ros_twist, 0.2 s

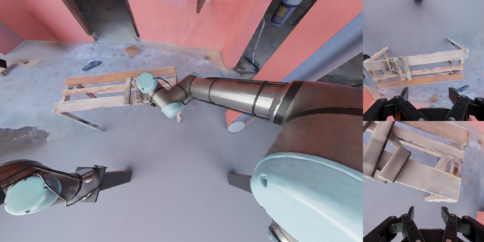R 489 113 494, 34 -3 -94, 42 -89 18, 63. L 367 564 861, 49 0 -87, -1 100 0, 88. Camera 104 -18 1069, 40 2 -92, 3 -100 -1

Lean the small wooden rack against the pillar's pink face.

right_twist: {linear: {x: 0.080, y: 0.251, z: 0.049}, angular: {x: 0.38, y: -0.42, z: -0.14}}
right_gripper: {position: 0.063}
left_twist: {linear: {x: 0.000, y: 0.000, z: 0.000}, angular: {x: 0.00, y: 0.00, z: 0.00}}
left_gripper: {position: 0.088}
